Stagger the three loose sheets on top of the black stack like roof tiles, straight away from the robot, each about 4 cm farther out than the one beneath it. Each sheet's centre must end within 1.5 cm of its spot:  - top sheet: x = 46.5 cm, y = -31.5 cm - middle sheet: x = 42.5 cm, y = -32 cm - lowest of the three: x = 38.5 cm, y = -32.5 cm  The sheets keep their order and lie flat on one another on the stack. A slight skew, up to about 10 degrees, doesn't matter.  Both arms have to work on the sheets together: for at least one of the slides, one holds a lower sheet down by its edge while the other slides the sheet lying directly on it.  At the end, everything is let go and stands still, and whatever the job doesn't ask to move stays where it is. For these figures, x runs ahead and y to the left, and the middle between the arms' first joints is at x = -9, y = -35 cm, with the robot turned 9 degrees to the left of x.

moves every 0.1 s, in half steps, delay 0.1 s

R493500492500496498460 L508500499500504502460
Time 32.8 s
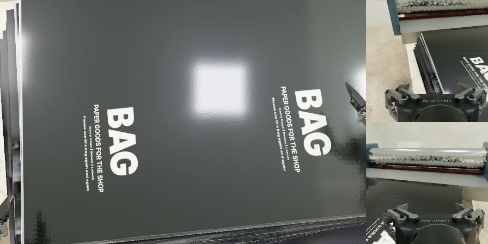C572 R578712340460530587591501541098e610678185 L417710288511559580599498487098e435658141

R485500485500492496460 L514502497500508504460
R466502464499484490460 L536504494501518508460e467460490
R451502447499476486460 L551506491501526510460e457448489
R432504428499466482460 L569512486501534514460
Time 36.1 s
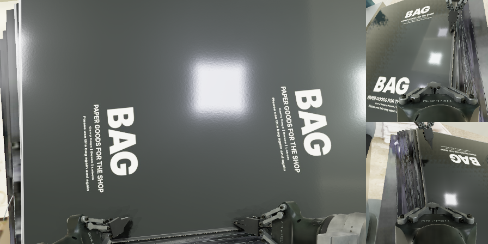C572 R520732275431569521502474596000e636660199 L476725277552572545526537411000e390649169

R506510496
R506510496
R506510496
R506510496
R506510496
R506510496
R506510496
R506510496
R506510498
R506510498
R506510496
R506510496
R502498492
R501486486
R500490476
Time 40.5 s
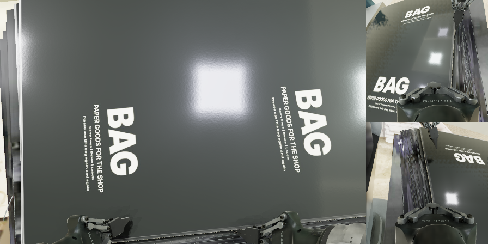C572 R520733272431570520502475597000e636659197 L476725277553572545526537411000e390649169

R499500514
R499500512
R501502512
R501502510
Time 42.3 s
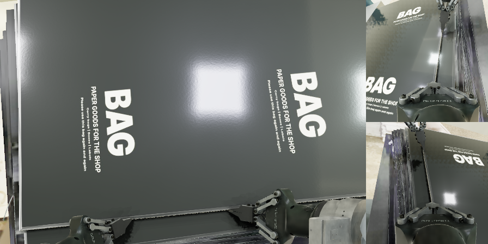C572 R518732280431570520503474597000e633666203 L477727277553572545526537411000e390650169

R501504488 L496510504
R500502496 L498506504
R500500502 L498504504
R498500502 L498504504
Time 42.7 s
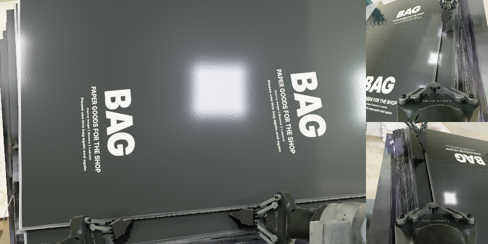C572 R519732279432570520503474597000e634665202 L477728277553572545526537411000e390650170

L496504504
L496502502
L496502502
L498502502
hold
L498500504
L496500504
L498500504
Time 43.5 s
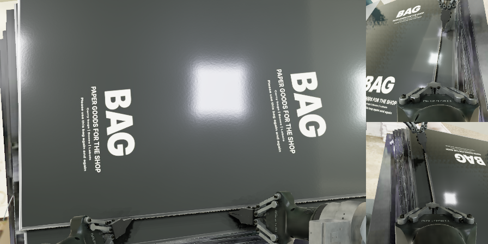C572 R518732279431570520503475597000e633666202 L477729278553572545526537411000e390651170

L498502502
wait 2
R500500506
R499500512
R499500518
R499500516
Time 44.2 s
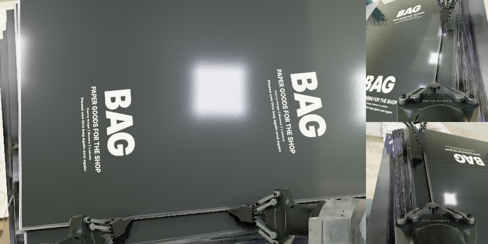C572 R518732281431570520502474597000e633667204 L477729278553572545526537411000e390651169

R499500514
R499502512
R501502508
R502500504
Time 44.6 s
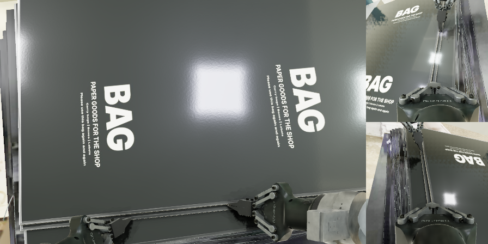C572 R518732283431570520502474597000e632669205 L476729278553572545526537411000e390651169

hold
hold
L500510500
R502500502 L500522500
L496524498
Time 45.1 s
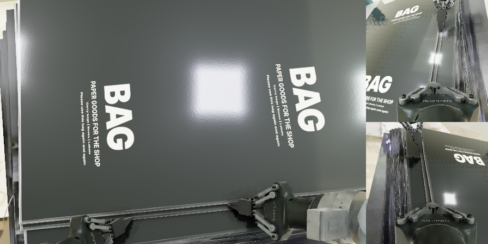C572 R518732283431570520502475597000e632669205 L477731278553572545526537411000e390651170

L494522496
R497500512 L494514496
R496500524 L494512494
R494500530 L492512494
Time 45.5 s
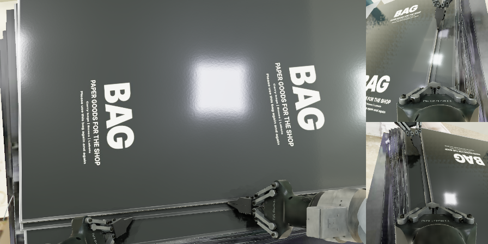C572 R518732286431570520502475597000e632671207 L477732278553571546526538411000e391652169

R494502528 L492512494
R492502528 L492512494
R492502528 L492512494
R497494514 L494494500
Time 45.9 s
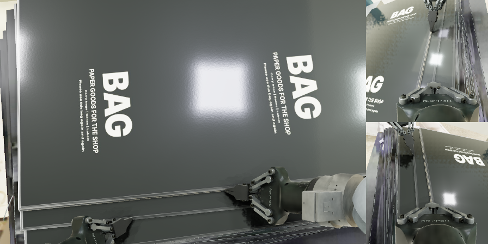C572 R516732291431570520502474597000e630674210 L477732278553571546527537411000e390652170

R500488500 L496478504
R501492492 L499476520
R501500488 L502482530
R501504488 L498490532
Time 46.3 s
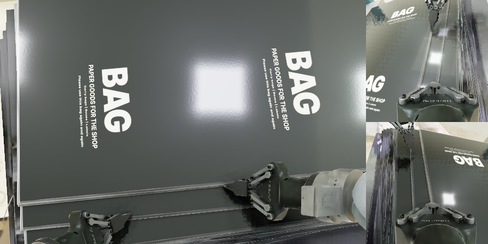C572 R516731290431570520503475597000e630674211 L476728282553572546527537411000e390653172

R501504490 L496498524
R500502496 L497500518
L497504512
R500500502 L497504512
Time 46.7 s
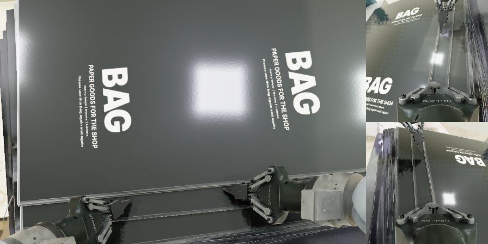C572 R516731289431570520503475597000e630674210 L476728286553572546527537411000e389657176

L497504510
R500502502 L497504510
R500502502 L497504510
L498504508
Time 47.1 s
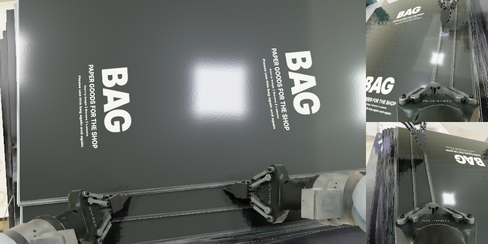C572 R516732290432570520503474597000e630674210 L475728289553572546526537411000e389659178

hold
hold
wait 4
R500500506
R499500512
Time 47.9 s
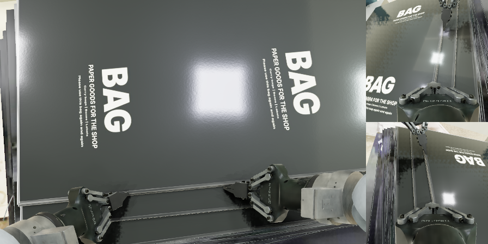C572 R516732290431570520502475597000e630675211 L475729289553572545526537411000e389659178

R499500516
R499502514
R499502514
R499502512
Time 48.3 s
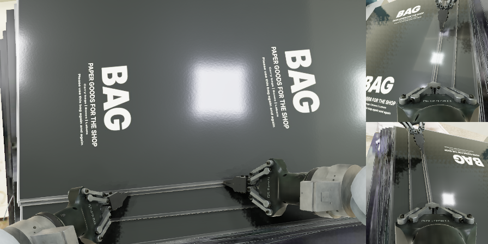C572 R516732293431570520502474597000e629676213 L475729289553572545526537411000e389659178

R501502508
R502502502
hold
hold
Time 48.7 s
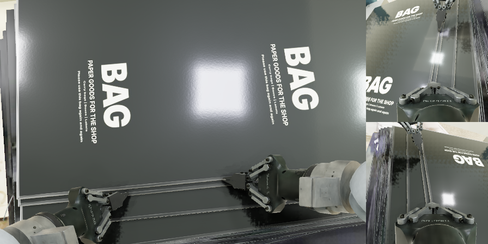C572 R516732294431570520502474597000e629676213 L475729289553572545526537411000e389659178

R502502494 L500508500
R503502488 L500518500
R503504490 L498522500
R502502498 L494520498
R501500514 L494514498
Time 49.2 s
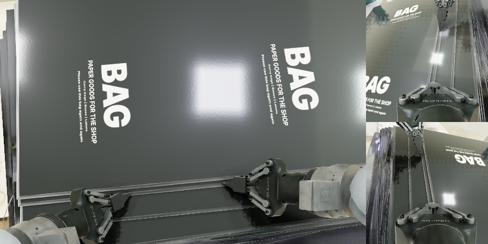C572 R516732293431570520502475597000e629677214 L476731289553571546526537411000e390660178

R500500524 L492512496
R500498528 L492512496
R500500524 L492512496
R501500520 L492512496
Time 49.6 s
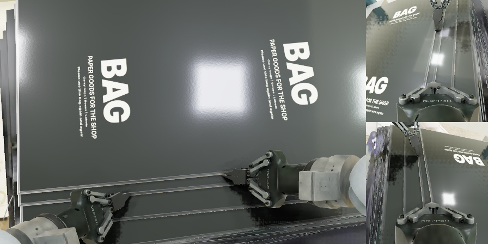C572 R516732297431570520502474597000e628678216 L476731289553571546526538411000e390660178

R499500512 L492512496
R499500510 L492512496
R499500510 L492512496
R499500512 L492512496
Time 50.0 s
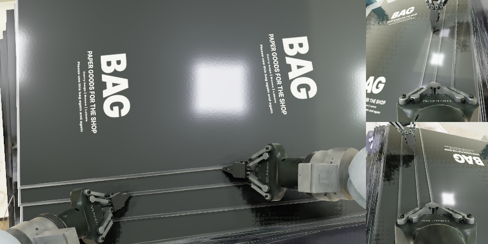C572 R516732299431570520502474597000e627679218 L476731289553571546526538411000e390660178

R499500514 L492512496
R499500512 L492512496
R502500506 L492512496
L492512496
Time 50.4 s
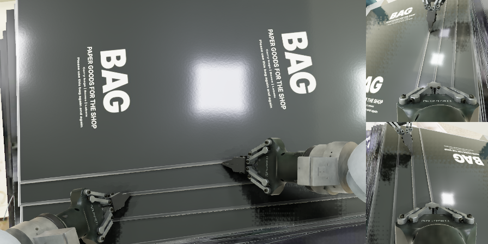C572 R516732301431570520502474597000e627680219 L476731289553571546526538411000e390660178

L492512496
L492512496
L492512496
L492512496
L492512496
L492512496
L492512496
L492512496
L492512496
L492512496
L492512496
R500486498 L492498494
R500474496 L493486492
R506456498502498500540 L489464491500500500540
R516446501502498500540 L486446497502502500540
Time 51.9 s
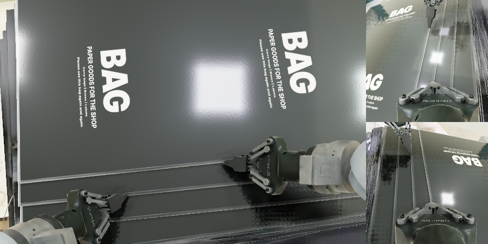C572 R517726300431570520502475597017e629677219 L473727288553572545527536411016e389656176

R536442506502500500540 L466440496502502500540
R550444505500500500540 L452440495502502500540
R562456508500500500540 L440456494500500502540
R565466510502500498540 L438466496502500502540
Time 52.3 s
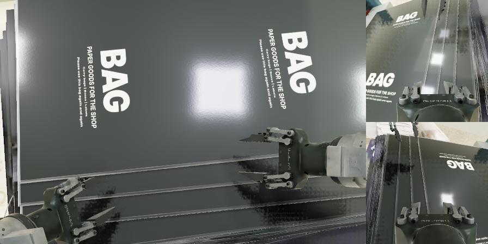C572 R527716302431569520502475597073e634671217 L464717287553572545526537411071e389650171

R554482507502500498535 L450480497502500502537
R540490505502500500522 L458492497500498502523
R520498501500500500510 L478496499500500500512
R508502501 L492500499
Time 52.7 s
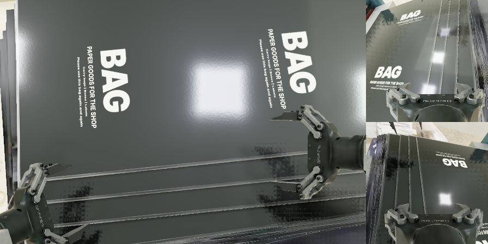C572 R533714303431569520502474596101e637667215 L458715286553572546526537411101e390647167

hold
hold
hold
hold
